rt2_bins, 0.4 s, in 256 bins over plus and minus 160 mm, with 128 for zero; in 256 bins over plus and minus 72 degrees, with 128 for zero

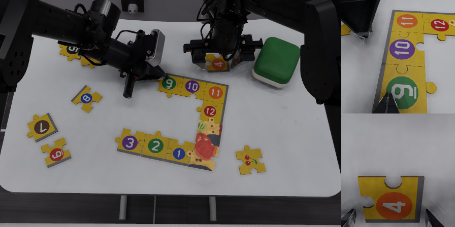R 438 -113 12, 1 0 -100, 7 -100 0, 66. L 409 16 11, -11 -84 -53, -99 14 -2, 0. Camera -12 10 711, 42 -2 -91, 0 -100 2

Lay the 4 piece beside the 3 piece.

0 128 128 129 128 128 128 126 128 128 128 128 128 128 255
